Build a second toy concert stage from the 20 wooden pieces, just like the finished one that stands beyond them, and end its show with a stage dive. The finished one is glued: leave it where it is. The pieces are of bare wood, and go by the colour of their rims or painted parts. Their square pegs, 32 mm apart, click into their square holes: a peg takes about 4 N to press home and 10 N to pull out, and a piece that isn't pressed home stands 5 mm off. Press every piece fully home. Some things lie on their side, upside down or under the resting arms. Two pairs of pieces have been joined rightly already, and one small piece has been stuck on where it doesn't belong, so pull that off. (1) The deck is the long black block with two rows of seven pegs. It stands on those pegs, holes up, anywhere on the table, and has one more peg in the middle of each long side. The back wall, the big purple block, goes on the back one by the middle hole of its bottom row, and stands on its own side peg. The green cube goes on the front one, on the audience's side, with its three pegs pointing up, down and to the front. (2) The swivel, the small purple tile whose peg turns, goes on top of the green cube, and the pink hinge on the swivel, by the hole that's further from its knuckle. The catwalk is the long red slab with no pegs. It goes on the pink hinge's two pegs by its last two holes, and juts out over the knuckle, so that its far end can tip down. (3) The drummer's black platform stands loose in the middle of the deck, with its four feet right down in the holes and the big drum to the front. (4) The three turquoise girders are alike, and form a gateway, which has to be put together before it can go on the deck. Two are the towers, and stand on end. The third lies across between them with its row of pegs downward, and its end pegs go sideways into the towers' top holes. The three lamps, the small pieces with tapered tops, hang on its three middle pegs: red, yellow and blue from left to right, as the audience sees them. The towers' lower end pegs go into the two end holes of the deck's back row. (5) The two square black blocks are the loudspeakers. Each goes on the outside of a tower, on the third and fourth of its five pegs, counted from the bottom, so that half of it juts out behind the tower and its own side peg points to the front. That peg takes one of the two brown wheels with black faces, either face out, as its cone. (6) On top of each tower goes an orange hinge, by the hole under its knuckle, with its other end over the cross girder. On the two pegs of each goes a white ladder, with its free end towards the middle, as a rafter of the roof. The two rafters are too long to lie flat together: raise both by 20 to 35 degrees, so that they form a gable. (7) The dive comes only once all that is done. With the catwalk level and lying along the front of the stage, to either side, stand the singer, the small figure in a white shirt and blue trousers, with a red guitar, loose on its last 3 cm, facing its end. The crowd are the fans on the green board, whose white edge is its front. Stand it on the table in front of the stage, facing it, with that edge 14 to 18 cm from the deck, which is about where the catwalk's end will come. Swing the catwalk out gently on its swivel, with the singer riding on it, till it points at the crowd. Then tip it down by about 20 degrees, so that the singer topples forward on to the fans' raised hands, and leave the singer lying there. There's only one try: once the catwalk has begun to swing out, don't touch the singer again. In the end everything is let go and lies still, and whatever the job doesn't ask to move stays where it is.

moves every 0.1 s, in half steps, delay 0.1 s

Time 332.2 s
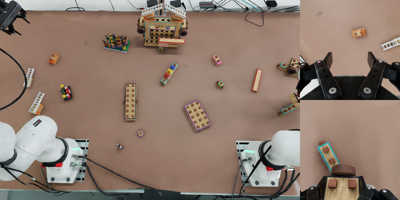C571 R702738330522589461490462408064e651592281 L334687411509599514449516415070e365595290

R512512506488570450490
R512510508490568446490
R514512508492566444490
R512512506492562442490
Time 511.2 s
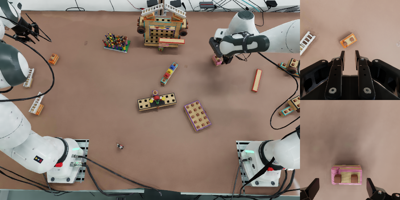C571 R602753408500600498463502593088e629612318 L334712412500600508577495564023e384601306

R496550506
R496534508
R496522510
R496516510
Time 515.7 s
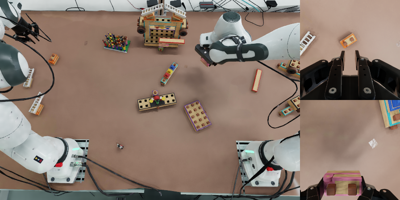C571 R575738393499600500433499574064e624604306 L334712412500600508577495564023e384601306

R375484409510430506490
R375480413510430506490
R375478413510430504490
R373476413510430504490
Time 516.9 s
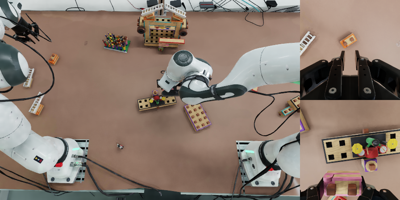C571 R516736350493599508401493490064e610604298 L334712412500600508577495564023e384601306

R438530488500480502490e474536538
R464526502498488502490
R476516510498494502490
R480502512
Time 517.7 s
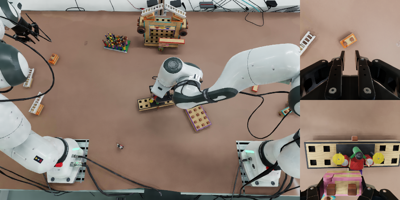C571 R508740347492599508402494479064e605609302 L334712412500600508577495564023e384601306

R490498506
R496500504
hold
hold
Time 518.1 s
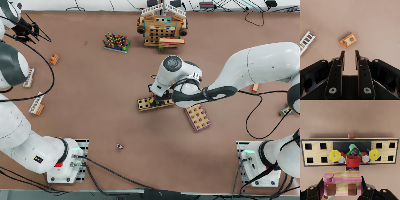C571 R506740348491599507402492480064e605609303 L334712412500600508577495564023e384601306

hold
hold
hold
hold
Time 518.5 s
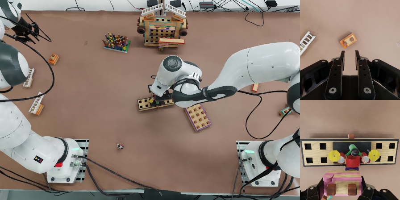C571 R506740348491599507403492479064e605610304 L334712412500600508577495564023e384601306

hold
R502502500
R500506500500500502490
R500510502
R500514502
R500516502
R500518504
R498516504
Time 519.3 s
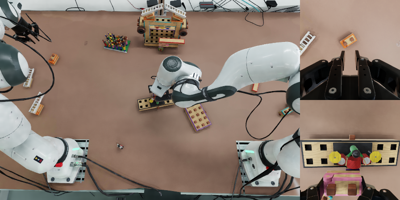C571 R507741347491599506403493479064e605610304 L334712412500600508577495564023e384601306

R498514506
R496510506
R496506506
R496506508504500506490
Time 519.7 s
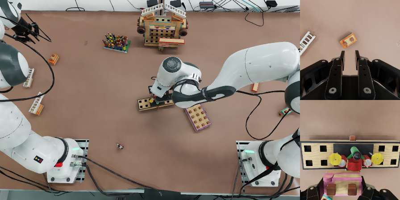C571 R507742347491599506403493478064e605611304 L334712412500600508577495564023e384601306

R496504508504500506490
R498506506
R504506502
R504506498
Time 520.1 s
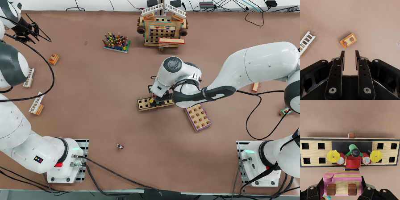C571 R506743348489599507403491478064e605611305 L334712412500600508577495564023e384601306

R504502496
R506502496
R506502496
R506502496
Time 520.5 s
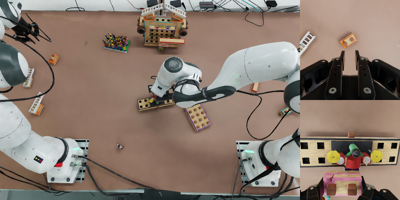C571 R505743349488599507403490478064e605611305 L334712412500600508577495564023e384601306

R506502494
R506502494
R506504494
R506504496
R504506496
R500506498
R498506500
R496506500
R494506502
R492506504
R490506504
R488506506
R486506508
R484506508
R484506508
R484506508
R484506508
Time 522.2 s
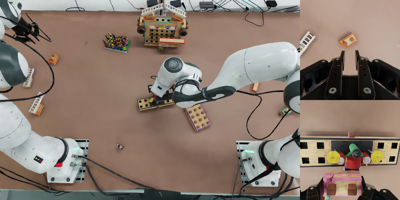C571 R505743349488599508403490478064e604611305 L334712412500600508577495564023e384601306

R484506508
R486508506
R490504504
R494498502
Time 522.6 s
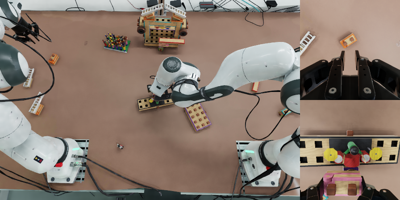C571 R504744350488599508403490478064e603612306 L334712412500600508577495564023e384601306

hold
hold
hold
hold
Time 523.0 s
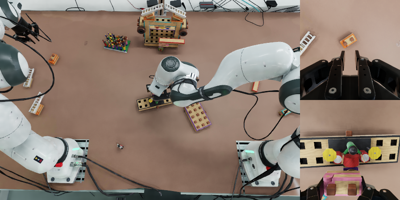C571 R503744350489599508403491478064e603613306 L334712412500600508577495564023e384601306

R502500498496500494490
R502500498492500488490
R502500498488500484490
R500500496486500482490
R502504494486500488490
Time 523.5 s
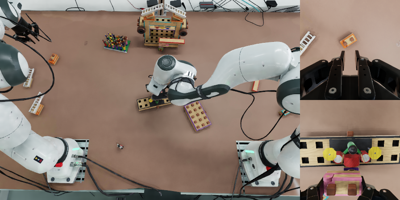C571 R504744351496600506402498479064e601614307 L334712412500600508577495564023e384601306

R504508492488500492490
R508514488488500496490
R510516486490500498490
R512518484490500498490
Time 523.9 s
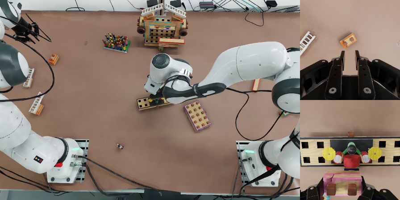C571 R504745351500600504402501479064e600616308 L334712412500600508577495564023e384601306

R516518484490500498490
R516518484490498498490
R516516484490498498490
R510512486490498500490
R506508488492498500490
R502504490492498500490
R498500492492498500490
R498500492492498500490
R500500492492498502490
R500500492492498502490
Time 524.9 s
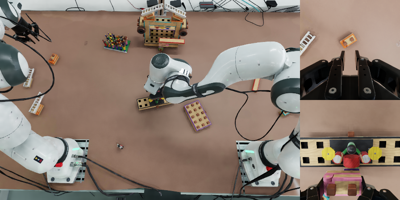C571 R504745351500600504402501479064e600617308 L334712412500600508577495564023e384601306

R500500492492498502490
R500500492492498502490
R500500492492498502490
R500500492492498502490
R500500492494498502490
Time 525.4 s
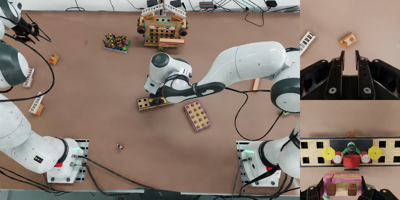C571 R504745351500600503402500479064e600617308 L334712412500600508577495564023e384601306

R500500492
R500500492
R500500492
R500500492
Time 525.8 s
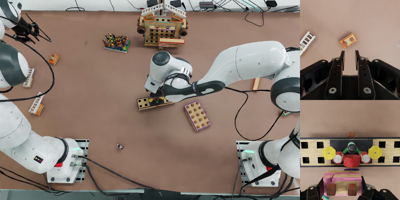C571 R504745351499600501402500479064e600617308 L334712412500600508577495564023e384601306

R500500492
R500500496500500500519
R502498500500500500519
R502498500500500498519
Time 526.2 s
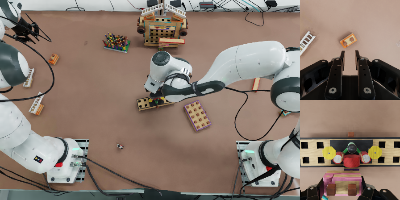C571 R503745350499600501402499479066e600617308 L334712412500600508577495564023e384601306

R504498502500500498514
R504494508
R504492512
R502490514
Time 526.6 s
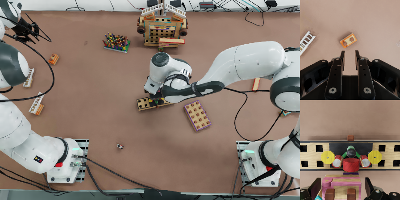C571 R503746349500600499402500478083e599617309 L334712412500600508577495564023e384601306

R502490512
R502492510
R502494506
R504496504
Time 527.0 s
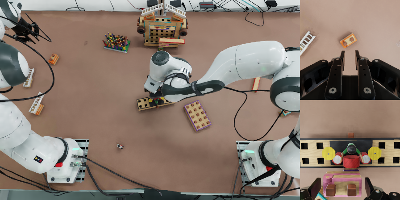C571 R503745350500600500402500479083e600617309 L334712412500600508577495564023e384601306

R504498502
R504498502
R504498502
R504498502
R504498502
R504498502
R504498502
R504498502
R504498502
R504486500
R504474500
R504460500
R502450498
R502450496
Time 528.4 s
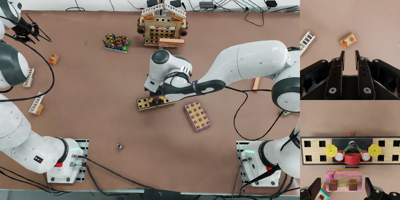C571 R504742351500600501402501478083e600616308 L334712412500600508577495564023e384601306

R500454490
R498464488
R498474486494502504500
R498484486494502504500
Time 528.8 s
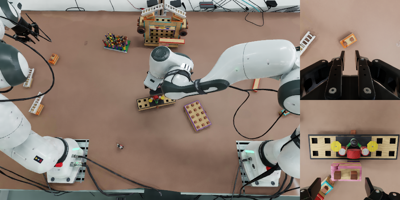C571 R504736352501600503402502478083e602613306 L334712412500600508577495564023e384601306

R498492486494502502500
R498496484494502502500
R498498484494502502500
R496498484494502502500
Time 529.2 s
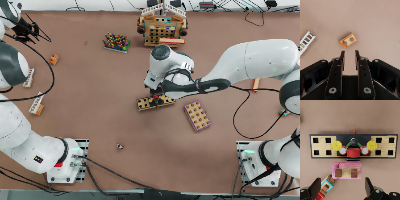C571 R504735352501600503402501478083e602613305 L334712412500600508577495564023e384601306

R496498484494502502500
R498498486
R500498492
hold
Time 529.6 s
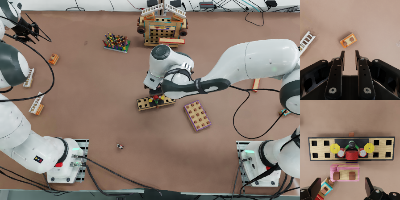C571 R503734350500600501402500479083e602613305 L334712412500600508577495564023e384601306

hold
hold
hold
hold
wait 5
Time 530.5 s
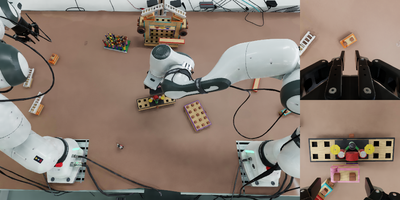C571 R504734350500600500402500479083e603612305 L334712412500600508577495564023e384601306

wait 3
R526492504500512502500
R552482506498526502500
R596484513498548502500
R630488517498566502500
R646494515498580500500
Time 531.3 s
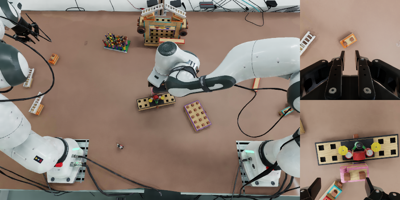C571 R511733351499600497400499493083e607609304 L334712412500600508577495564023e384601306

R652498515498586500500
R646500513498590500500
R636498511498590500500
R626498511498590498500
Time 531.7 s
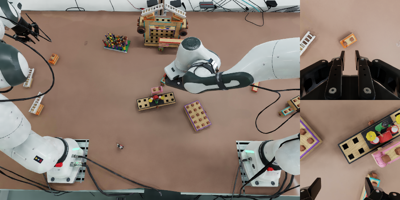C571 R534734354498600494406500535083e616601298 L334712412500600508577495564023e384601306

R620496511498590498500
R612496511498590496500
R608496513496590496500
R604494513496590496500
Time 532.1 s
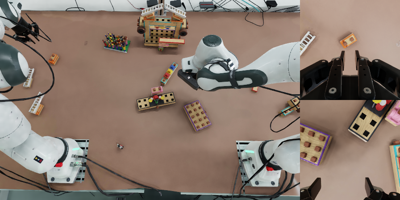C571 R556734355497600491436505577083e623596291 L334712412500600508577495564023e384601306

R602494515496590496500
R600494515496590494500
R600494515496590494500
R598494515494590494500
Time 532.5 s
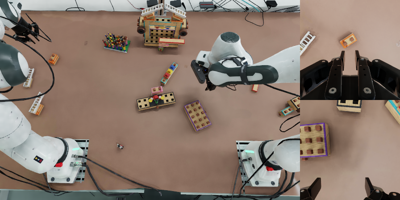C571 R572735357495599488478511597083e628594287 L334712412500600508577495564023e384601306

R598494515494590492500
R598494515492588492500
R598494515492588490500
R600494513490588490500
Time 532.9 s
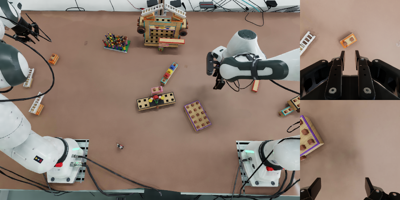C571 R586736358493599487518514597083e631593285 L334712412500600508577495564023e384601306

R600492513490588488500
R600492513490588488500
R602492515490588488500
R604492515488588488500
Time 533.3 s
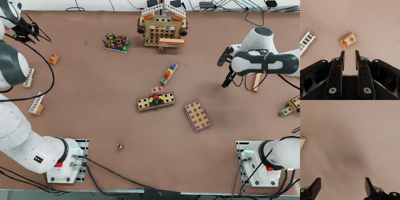C571 R603736360492598484560517578083e635593284 L334712412500600508577495564023e384601306

R606492515488588486500
R610492517488588486500
R612492519488588484500
R620494521488588484500
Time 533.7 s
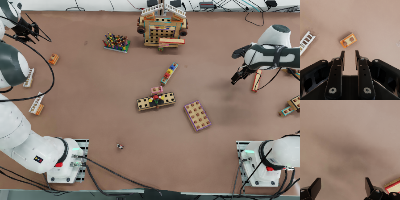C571 R620737361490598482589517542083e638592285 L334712412500600508577495564023e384601306

R626494525486586482500
R636496529486584480500
R642498533484582480500
R634512535484572480500
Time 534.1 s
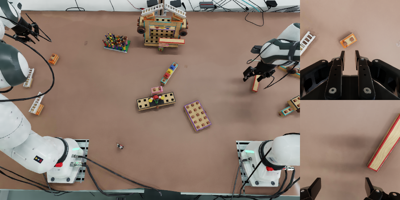C571 R638736362487597481599513497083e642593285 L334712412500600508577495564023e384601306

R626528535484560480500
R592554529486540482500
R562574522488526484500
R536564522490512486500
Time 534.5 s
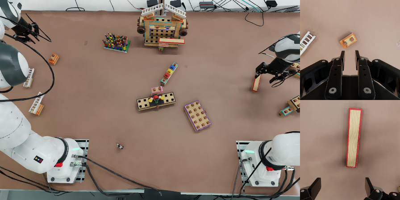C571 R654738362485597480594508466083e645594289 L334712412500600508577495564023e384601306

R524548524494506488500
R520528528496502488500
R518514530498500490500
R518508530498500490500
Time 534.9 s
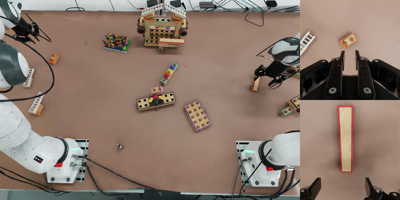C571 R655744362486596478592505462083e646596294 L334712412500600508577495564023e384601306

R518508528498500490500
R514512522498498492500
R510512514496498494500
R506512506
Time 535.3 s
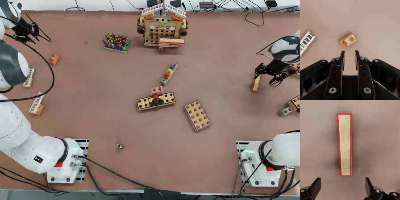C571 R657744365489597478593502462083e646597296 L334712412500600508577495564023e384601306

R504506502
hold
R502494496
R500492496
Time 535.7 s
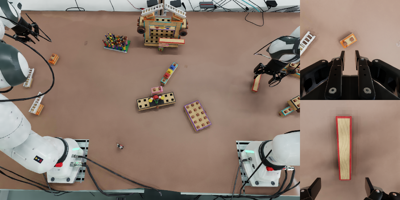C571 R658746366490597476593500462083e646598299 L334712412500600508577495564023e384601306

R498492494
R498492494
R498492494
R498492496
R498492496
R498492496
R498492498
R498494498
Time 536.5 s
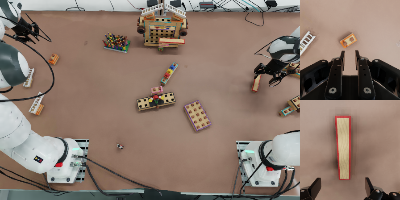C571 R658745366490597476593500462083e646598298 L334712412500600508577495564023e384601306

R498498496
R498500496
R498502494
R500502494
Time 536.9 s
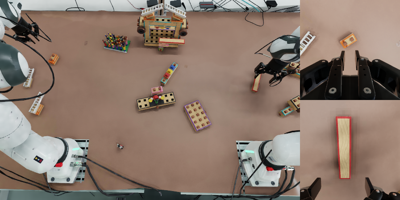C571 R658744366490597476593500462083e646597298 L334712412500600508577495564023e384601306

R500502496
hold
hold
hold
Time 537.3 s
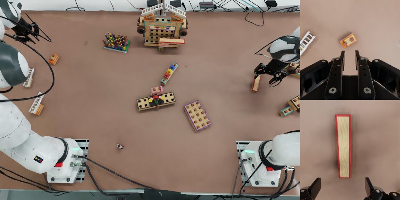C571 R657745365490597476593500462083e646597298 L334712412500600508577495564023e384601306

hold
R500516498502500500473
R498532494502500500473
R496552490502500500473
R494566488500500500490
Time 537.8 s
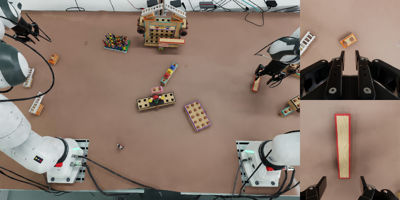C571 R658746364490597477593500462056e646597298 L334712412500600508577495564023e384601306

R492570492
R492572496
R492566502
R492558506
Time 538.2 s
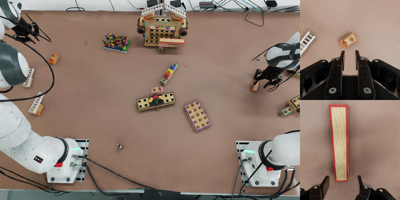C571 R657752361491597477593499462056e646598300 L334712412500600508577495564023e384601306

R490544510
R490534512
R490526514
R490524514
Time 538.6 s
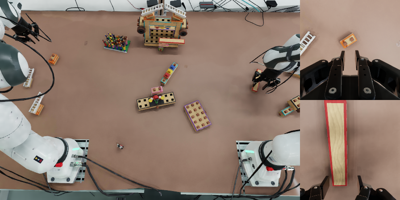C571 R658756360492597476593498463056e646600303 L334712412500600508577495564023e384601306

R490524514
R490522514
R494518512
R498512512
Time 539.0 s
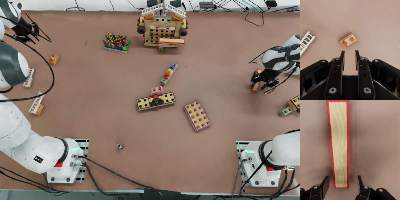C571 R656758361491597477593500463056e646601304 L334712412500600508577495564023e384601306

R500504508
R502498506
R502496500
R502494498
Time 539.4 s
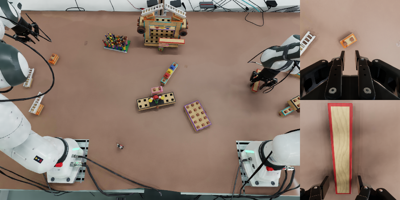C571 R656759362490597477593500462056e646602306 L334712412500600508577495564023e384601306

R500494496
R500494496
R500494496
R500494496
R498494496
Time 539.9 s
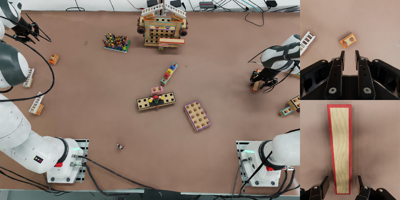C571 R656759363490597477593500462056e646602306 L334712412500600508577495564023e384601306

R498494496
R498494496
R498494496500500500460
R498494496500500500460
R500494496500500500460
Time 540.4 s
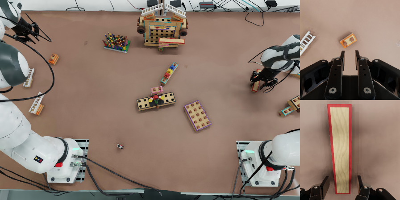C571 R656759362490597477593500462047e646602306 L334712412500600508577495564023e384601306

R500494496500500500462
R500496496502500500469
R500496498502500500469
R500498496500500500469
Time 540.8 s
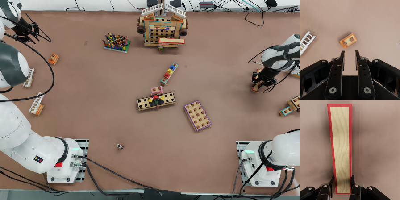C571 R656759363490597477593500462031e646602306 L334712412500600508577495564023e384601306

R500500496
hold
hold
hold
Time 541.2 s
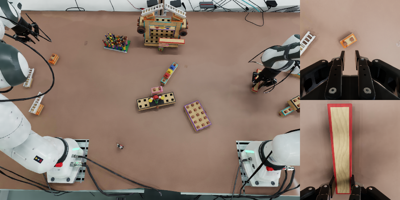C571 R656758362490597477593501462031e646601305 L334712412500600508577495564023e384601306

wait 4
R498472500
R496442500
R478402498502502500490
R460370496502506498490
R418376489504514496490
